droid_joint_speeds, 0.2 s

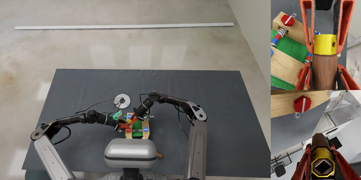R joints 34 158 -88 44 -64 143, 372 18 239, -52 62 -58, -84 -24 49, 26. L joints -27 133 -57 -15 32 1, 354 48 222, -6 -86 -51, -85 -23 48, 29. Camera 52 -24 1212, 50 1 -87, -1 -100 -2

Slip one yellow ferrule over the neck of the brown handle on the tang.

[0.00, -0.02, 0.02, -0.01, 0.02, 0.01, 0.61, 0.01, -0.02, 0.01, 0.00, 0.00, 0.01, 1.00]
